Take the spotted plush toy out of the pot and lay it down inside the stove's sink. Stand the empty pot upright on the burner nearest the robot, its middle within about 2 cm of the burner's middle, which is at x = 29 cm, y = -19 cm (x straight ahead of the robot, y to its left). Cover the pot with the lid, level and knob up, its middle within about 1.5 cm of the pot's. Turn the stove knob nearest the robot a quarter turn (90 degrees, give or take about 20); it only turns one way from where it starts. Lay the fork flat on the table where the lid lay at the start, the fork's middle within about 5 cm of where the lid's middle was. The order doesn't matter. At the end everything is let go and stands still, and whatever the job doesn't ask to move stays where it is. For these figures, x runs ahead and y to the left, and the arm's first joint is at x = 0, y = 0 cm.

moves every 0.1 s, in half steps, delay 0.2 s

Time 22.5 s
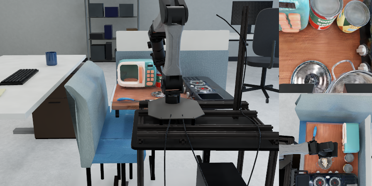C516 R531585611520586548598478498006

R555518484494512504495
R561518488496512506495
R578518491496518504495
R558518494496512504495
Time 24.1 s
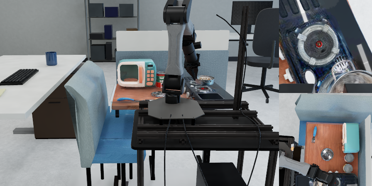C516 R569591608536585539591478465006

R488512504500494504495
R490514500500494504495
R492514500500496504495
R490514498498496504495
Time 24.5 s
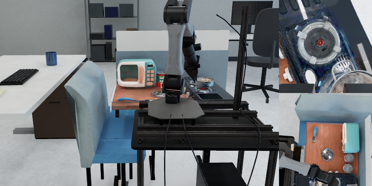C516 R569591608535585539591478465006

R490514496498496506495
R490514496498496506495
R490514496498496504495
R492514496
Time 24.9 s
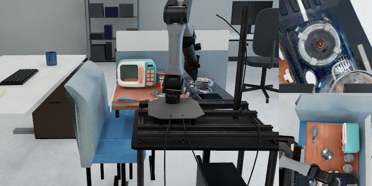C516 R569591609535585540592479466006

R494512494
R496510494
R498506498
R498506498
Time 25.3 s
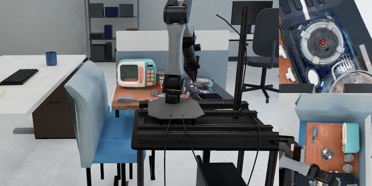C516 R568592608533586540592480467006

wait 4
R500492502502500500515
R502484502506500498515
R500480502506500498514
R500476500506500498500
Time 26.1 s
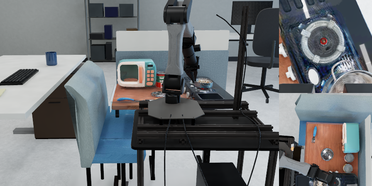C516 R568593608533586540592480467023

R494446502508500498500
R488416504510500498500
R490410510512506498500
R497410524518512499500
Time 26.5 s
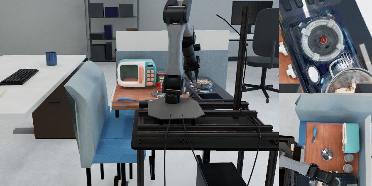C516 R567590605532587537593480468020

R505440514514528503500
R510468502508542506500
R510474500506552508537
R510476502506556510537
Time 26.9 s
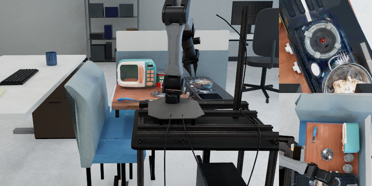C516 R565583605533587537590482461020

R512472506510560508522
R516468511512560508500
R517464513512562506500
R517464513512562506500
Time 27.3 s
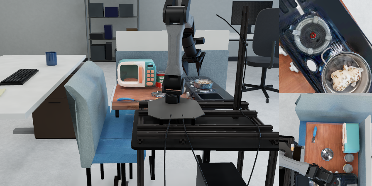C516 R565582604536589527579487441056

R522466511512564506500
R524466511514564507500
R524466511514564507500
R524466509512564506500
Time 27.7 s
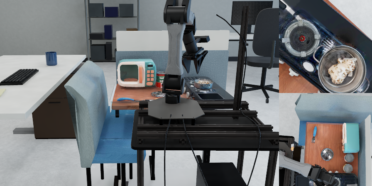C516 R565579604537591518561491422056

R524466511512564506500
R524468511512564504500
R522468511512564504500
R522468511512564504500
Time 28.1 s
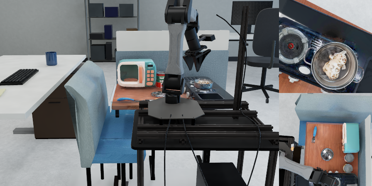C516 R566575604536593509538494408056

R524468511514564505500
R524468511514564505500
R522472511512556504500
R519478513510548502500
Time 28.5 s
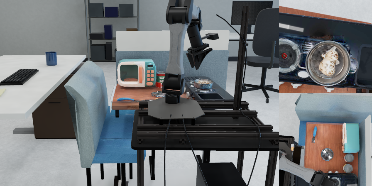C516 R567572603533594500511496401056

R514488511510532502500
R510496506508522500500
R508502502506516500500
R506506498506512500500
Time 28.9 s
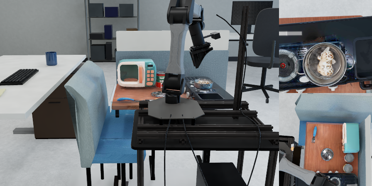C516 R569571603532595497496498400056

R506506496504510500500
R504502492502508502500
R506494496504508500500
R506494496504508500500
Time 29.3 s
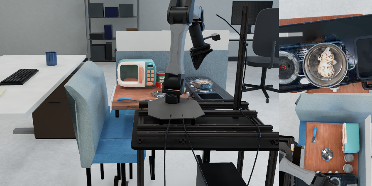C516 R569573604532595497494499400056

R506494496504508500500
R506494496504508500500
R504494498504506500500
R502492500
R500492500
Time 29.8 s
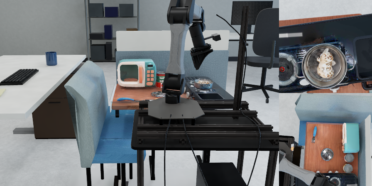C516 R569573603532595496491499400056

R500492500
R500494500
hold
hold
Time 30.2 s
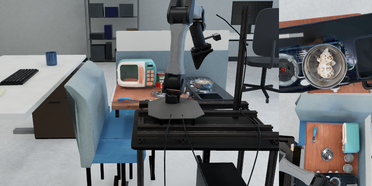C516 R569572603532595497490500400056

hold
R504520500498502502500
R508540500494504502500
R516566499494508504500
R522586499492512504500
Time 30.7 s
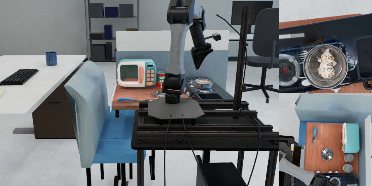C516 R570574604532595498490501401056

R518586495490512506500
R514584491490508506500
R512574492492504504500
R512568492492502504500
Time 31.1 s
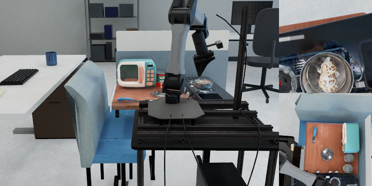C516 R574584604532595496484502401056

R508562488490502506500
R504552490492500504500
R502546492492500504500
R500542492492498504500
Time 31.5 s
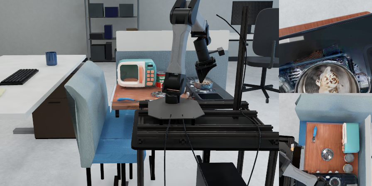C516 R576591604531595496481502402056

R502542490492498504500
R502540490492498504500
R500526492494496504500
R500512496496496502500
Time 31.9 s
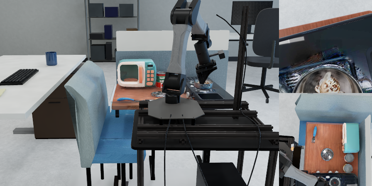C516 R577594604532595496480502402056

R498510496496496502500
R498510496496496502500
R498510496496496502500
R498510496496496502500
R498510496496496502500
R498510496496496502500
R498510496
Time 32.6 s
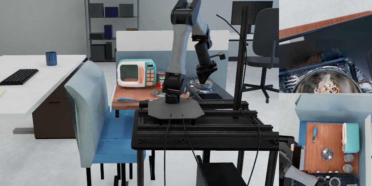C516 R577595604531595496481502402056

R498508496
R498508498
R500506498
R500504500
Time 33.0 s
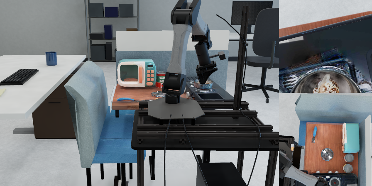C516 R577595603531595495482501402056

hold
hold
hold
hold
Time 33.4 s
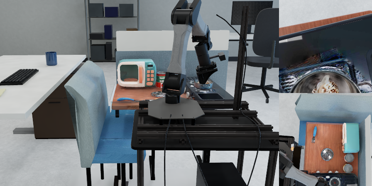C516 R577596603531595495482500402056

R500500502500500500469
R500500500500500500469
R500498502500500500483
R500498500
R497474514504498496500
